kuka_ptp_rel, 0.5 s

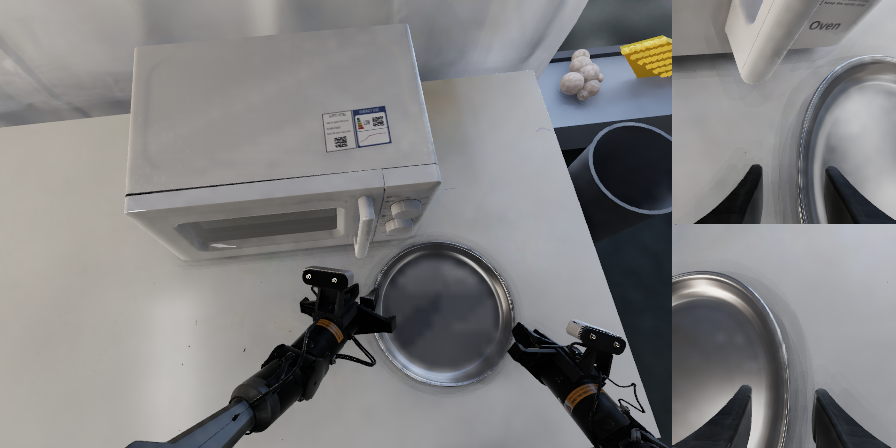R joints -46 84 -8 -71 -36 63, 239 -351 56, 71 10 -70, -31 -84 -44, 31. L joints -46 121 -62 -26 -13 -11, 336 -90 45, 54 -53 -65, -34 -85 41, 31. Camera 200 -29 785, 34 -3 -94, -10 -100 0

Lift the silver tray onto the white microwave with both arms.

R: PTP_REL {A1 6.63, A2 12.35, A3 1.72, A4 22.21, A5 -5.73, A6 -20.50}
R: GRIP(31.3)
L: PTP_REL {A1 -2.23, A2 6.11, A3 -3.73, A4 -1.90, A5 -2.53, A6 0.04}
L: GRIP(31.2)
